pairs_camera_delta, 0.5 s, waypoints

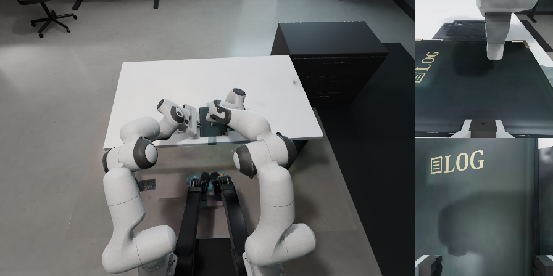R 78 -78 1353, -29 55 78, 96 12 27, 78. L -49 -78 1364, 72 37 59, 4 83 -56, 0. Camera 1101, -1 -56 -83

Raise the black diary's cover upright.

R: position x=-7 y=+0 z=+8 rotation rx=+0.4 ry=+0.1 rz=-0.1 | L: position x=-2 y=+3 z=-8 rotation rx=-0.2 ry=-0.4 rz=+0.5 grip=-1
